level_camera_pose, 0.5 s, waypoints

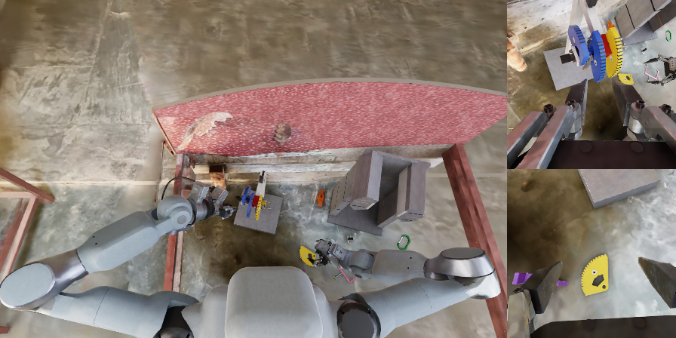R 265 1369 208, -44 85 30, 53 -2 85, 87. L -73 1053 313, 50 82 29, 79 -29 -54, 29. Camera 1549, 0 91 40, 100 0 0
R566842302456585530553498585087 L482763328550582529579471446029

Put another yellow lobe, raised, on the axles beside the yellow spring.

R575868295468591527557496582087
